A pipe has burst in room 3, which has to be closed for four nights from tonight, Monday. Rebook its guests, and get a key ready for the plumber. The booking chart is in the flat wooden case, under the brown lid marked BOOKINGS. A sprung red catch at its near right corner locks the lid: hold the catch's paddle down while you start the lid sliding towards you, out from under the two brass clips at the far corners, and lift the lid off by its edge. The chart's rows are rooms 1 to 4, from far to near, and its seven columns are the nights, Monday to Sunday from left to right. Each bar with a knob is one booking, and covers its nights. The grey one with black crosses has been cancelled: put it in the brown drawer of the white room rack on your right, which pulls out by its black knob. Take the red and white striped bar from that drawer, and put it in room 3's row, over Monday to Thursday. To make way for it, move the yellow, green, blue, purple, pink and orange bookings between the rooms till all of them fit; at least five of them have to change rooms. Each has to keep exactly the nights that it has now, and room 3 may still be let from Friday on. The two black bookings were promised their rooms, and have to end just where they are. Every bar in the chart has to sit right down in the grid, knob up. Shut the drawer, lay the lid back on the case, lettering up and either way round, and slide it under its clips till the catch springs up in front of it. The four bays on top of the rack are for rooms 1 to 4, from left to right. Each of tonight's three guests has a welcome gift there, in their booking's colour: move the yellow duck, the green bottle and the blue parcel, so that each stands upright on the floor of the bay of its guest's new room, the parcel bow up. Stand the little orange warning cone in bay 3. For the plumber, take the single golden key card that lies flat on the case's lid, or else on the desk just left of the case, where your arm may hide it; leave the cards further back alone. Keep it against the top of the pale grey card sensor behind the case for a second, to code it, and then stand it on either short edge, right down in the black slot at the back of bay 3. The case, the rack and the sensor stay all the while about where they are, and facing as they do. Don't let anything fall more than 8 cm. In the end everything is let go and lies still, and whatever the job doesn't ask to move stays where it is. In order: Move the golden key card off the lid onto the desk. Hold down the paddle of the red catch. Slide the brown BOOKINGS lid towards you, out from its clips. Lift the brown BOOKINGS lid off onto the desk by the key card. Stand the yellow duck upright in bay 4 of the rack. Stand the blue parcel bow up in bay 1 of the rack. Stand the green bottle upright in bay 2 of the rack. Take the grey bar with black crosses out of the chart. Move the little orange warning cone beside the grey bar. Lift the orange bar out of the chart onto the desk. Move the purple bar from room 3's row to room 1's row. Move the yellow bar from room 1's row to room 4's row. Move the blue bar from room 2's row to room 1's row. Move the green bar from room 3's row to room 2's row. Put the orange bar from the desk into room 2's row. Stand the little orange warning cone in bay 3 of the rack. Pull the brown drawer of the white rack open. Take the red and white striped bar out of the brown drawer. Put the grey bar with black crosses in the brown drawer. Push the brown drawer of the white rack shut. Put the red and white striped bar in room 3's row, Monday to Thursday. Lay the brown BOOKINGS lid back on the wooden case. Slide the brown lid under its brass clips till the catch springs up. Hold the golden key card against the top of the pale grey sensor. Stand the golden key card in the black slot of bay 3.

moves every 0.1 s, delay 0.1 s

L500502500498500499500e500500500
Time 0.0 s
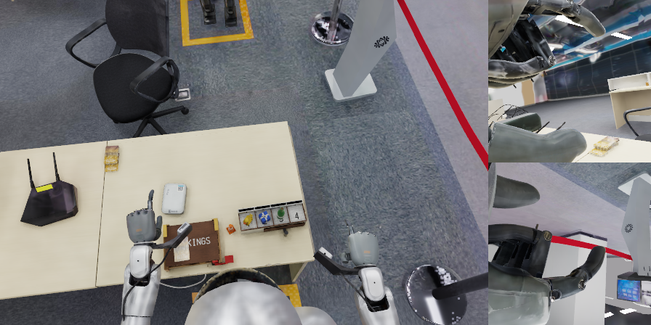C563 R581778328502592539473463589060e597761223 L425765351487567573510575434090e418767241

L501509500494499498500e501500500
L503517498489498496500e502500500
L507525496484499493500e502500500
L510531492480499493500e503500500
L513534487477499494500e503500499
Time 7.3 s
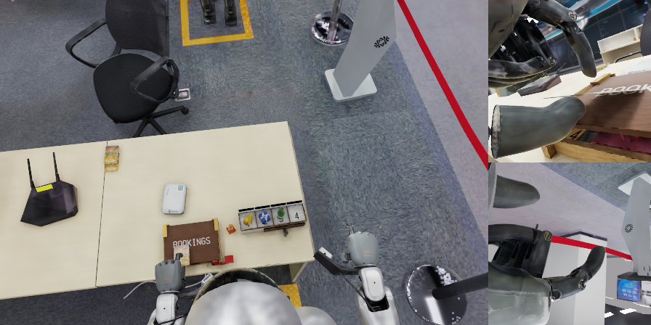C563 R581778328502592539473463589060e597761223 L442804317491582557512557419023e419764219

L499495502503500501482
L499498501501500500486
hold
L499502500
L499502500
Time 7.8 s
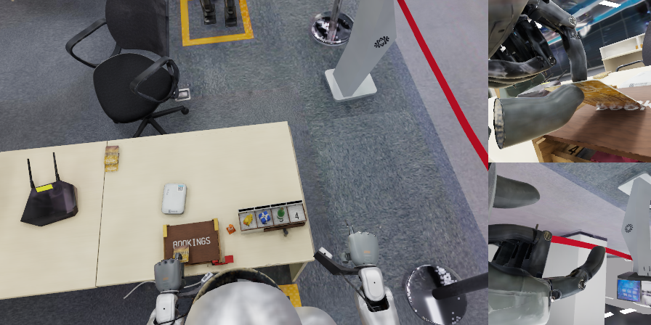C563 R581778328502592539473463589060e597761223 L442801318491580560512561421004e419763219

L499480499
L499457499
L500468499
L500490499
hold
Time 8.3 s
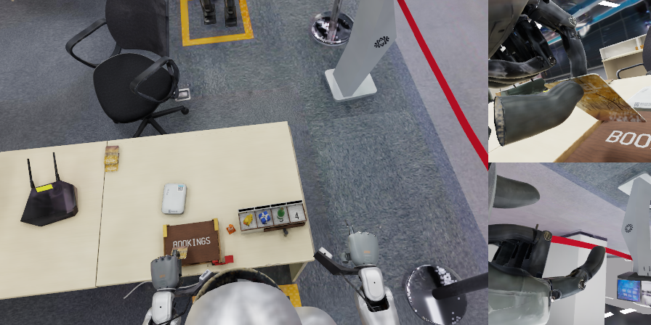C563 R581778328502592539473463589060e597761223 L442791317491580559512560421001e417762215

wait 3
L486495494
L473492488
L479495490
L480502490
L473507488501501500500
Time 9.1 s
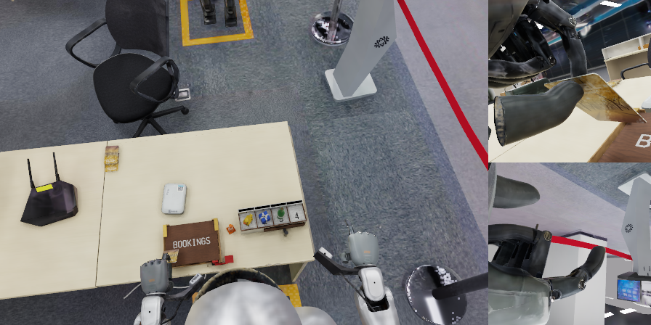C563 R581778328502592539473463589060e597761223 L434789314491580560512560421001e411759211

L469511486
L470514486
L471516486500500501500
L472516486
L480524490e505502500
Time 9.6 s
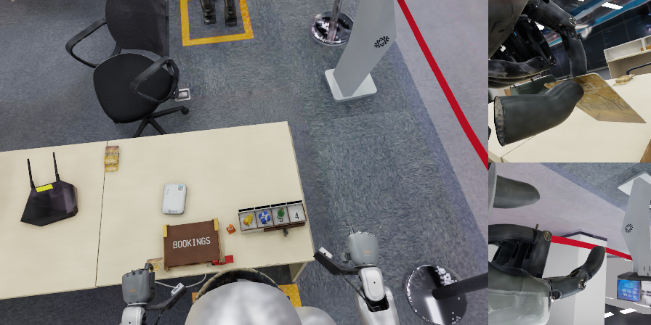C563 R581778328502592539473463589060e597761223 L419795307491579561512561422001e404756208

L488532494e516509507
L491533497
L495521500
L497511500e529509505
L498506500500501500514e518505503
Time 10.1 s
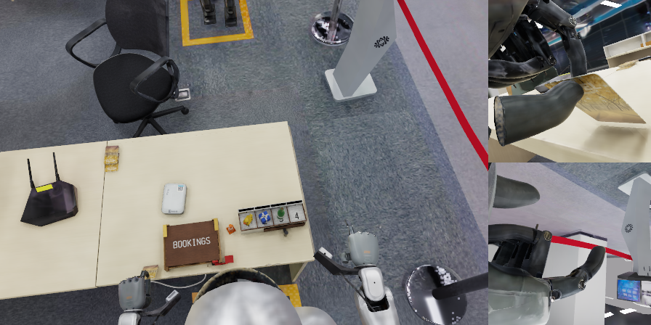C563 R581778328502592539473463589060e597761223 L414807305491579560510561422001e412759210

L497506498498502499508
L498509494496501499500
L501512491496500499500
L502516490495500499510e511501499
L502516492495500499510e512502501
